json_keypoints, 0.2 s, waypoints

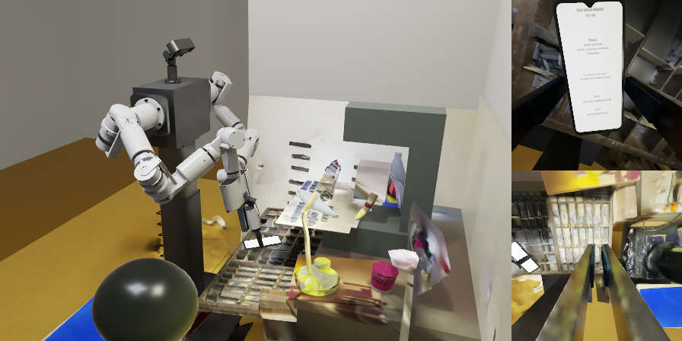R 444 -348 42, 21 -1 -98, -1 -100 0, 8. L 370 21 -217, 28 5 -96, 43 -90 8, 76. Camera 939 -1617 742, -32 88 -34, 94 34 0
{"right": {"points": [419.2, -347.5, 159.4, 444.3, -334.4, 42.0, 444.1, -362.1, 42.1]}, "left": {"points": [336.0, 15.1, -102.4, 390.1, -21.9, -213.7, 349.1, 64.2, -221.2]}}

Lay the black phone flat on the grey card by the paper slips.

{"right": {"points": [419.3, -345.4, 160.7, 444.5, -332.6, 43.3, 444.3, -358.7, 43.4]}, "left": {"points": [335.9, 15.3, -102.5, 381.4, -3.5, -215.4, 357.6, 46.3, -219.7]}}
